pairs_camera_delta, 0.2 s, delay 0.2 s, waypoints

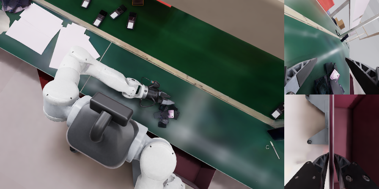R 132 463 1138, -9 7 99, 48 -87 11, 11. L 165 32 1086, 93 26 25, 13 39 -91, 80. Camera 1126, 0 -18 -98

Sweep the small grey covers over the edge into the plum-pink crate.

R: position x=+0 y=-1 z=+0 rotation rx=+0.0 ry=+0.0 rz=+0.0 grip=-11 | L: position x=-1 y=-1 z=+1 rotation rx=-0.1 ry=-0.4 rz=+0.0
